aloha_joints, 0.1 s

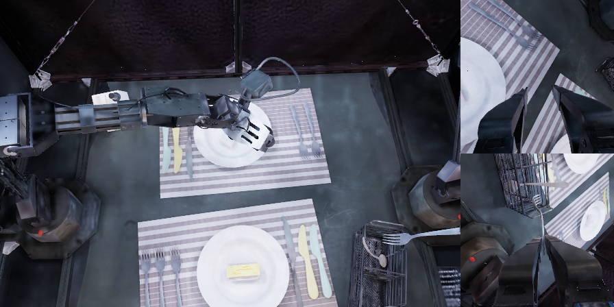R joints 101 -38 31 -35 109 21, -126 -377 274, 12 57 -81, 27 77 58, 2. L joints 14 10 5 1 36 -35, 115 -46 184, 15 -62 -77, -72 -60 35, 27. Camera -275 29 933, 43 0 -90, -3 -100 -2
[0.238, 0.169, 0.083, 0.024, 0.620, -0.613, 0.50, 1.758, -0.666, 0.543, -0.612, 1.911, 0.364, 0.03]

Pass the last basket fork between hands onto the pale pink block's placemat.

[0.147, -0.024, 0.249, 0.012, 0.565, -0.401, 0.54, 1.667, -0.648, 0.364, -0.696, 1.993, 0.142, 0.00]
